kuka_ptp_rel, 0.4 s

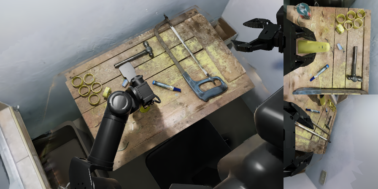R joints 19 -8 -26 -153 16 71 58, 377 -316 210, 77 26 -58, 31 -95 -1, 95. L joints -42 45 -57 -106 137 41 87, 371 148 66, 10 0 -99, -3 -100 0, 52. Camera 189 254 966, 22 -14 -96, -55 -84 0

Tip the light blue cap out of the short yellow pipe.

R: PTP_REL {A1 0.40, A2 -5.63, A3 0.92, A4 3.72, A5 -2.23, A6 -4.88, A7 4.84}
R: GRIP(49.5)
L: PTP_REL {A1 5.19, A2 6.40, A3 1.02, A4 -9.33, A5 -11.71, A6 0.22, A7 -9.13}
L: GRIP(39.6)
